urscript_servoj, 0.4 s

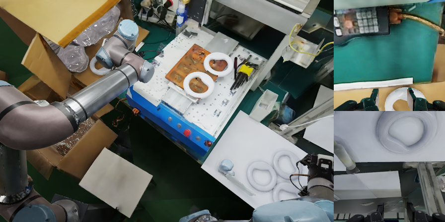R joints 31 -74 135 -202 -60 -22, 508 -639 168, 77 -32 -55, 38 92 -1, 40. L joints 72 -54 76 -114 -69 -81, 760 306 134, 16 34 -93, -90 43 1, 49. Camera 186 -100 994, 39 11 -91, 28 -96 0
servoj([0.5360, -1.2832, 2.3641, -3.5239, -1.0555, -0.3898]) # right
rq_move(138) # right
servoj([1.2590, -0.9457, 1.3268, -1.9948, -1.1963, -1.4204]) # left
rq_move(112) # left

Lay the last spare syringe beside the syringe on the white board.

servoj([0.7579, -1.4117, 2.3644, -3.5675, -1.2357, -0.1903]) # right
rq_move(139) # right
rq_move(113) # left
